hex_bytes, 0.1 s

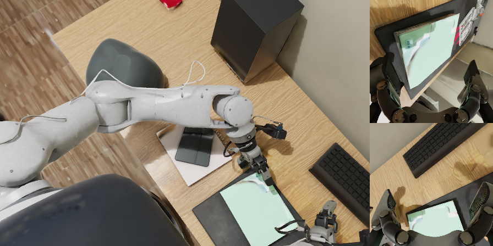R 376 772 -49, 70 62 36, 18 33 -93, 120. L 223 888 88, 41 65 -64, 35 -76 -54, 100. Camera 974, 0 96 27, 100 0 0

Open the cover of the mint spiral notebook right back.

8008008008008008000018008058118008008002BF
